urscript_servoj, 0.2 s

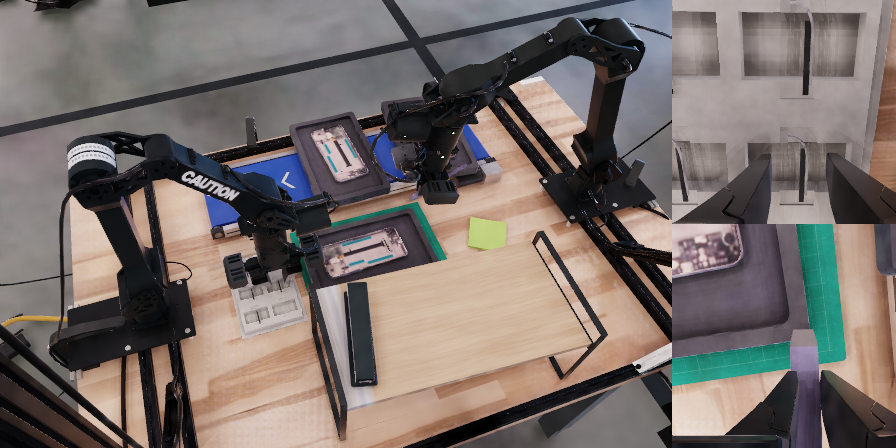R joints -10 106 75 -52 1 -1, 70 -102 94, 4 13 -99, 99 -17 2, 9. L joints 1 93 43 -40 0 -89, -2 222 22, 0 0 -100, -2 -100 0, 23. Camera -526 279 894, 57 -19 -80, -32 -95 0
servoj([-0.1732, 1.8414, 1.3157, -0.9004, 0.0125, -0.0123]) # right
rq_move(226) # right
servoj([0.0218, 1.6212, 0.7524, -0.6994, -0.0012, -1.5491]) # left
rq_move(183) # left

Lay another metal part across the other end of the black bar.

rq_move(255) # right
servoj([0.0218, 1.6222, 0.7521, -0.6978, -0.0012, -1.5491]) # left
rq_move(191) # left
